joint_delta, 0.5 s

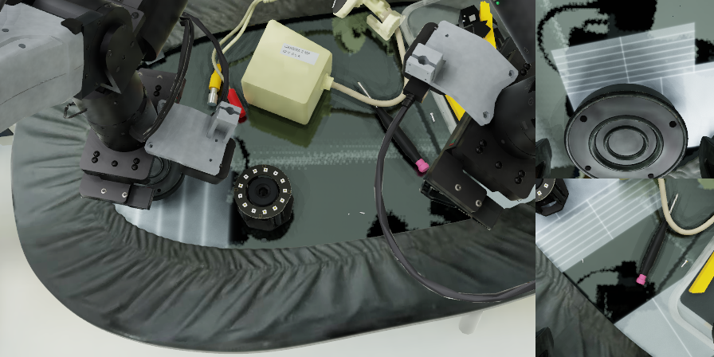R joints 28 75 57 -50 -10 -24, 245 -145 127, 24 33 -91, 81 -59 0, 98. L joints -29 108 73 -55 0 77, 299 149 33, 1 0 -100, -96 27 -1, 91. Camera -2 0 700, 37 4 -93, -7 -100 -7

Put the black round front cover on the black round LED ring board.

R500500500500500500501 L500519496511501500499
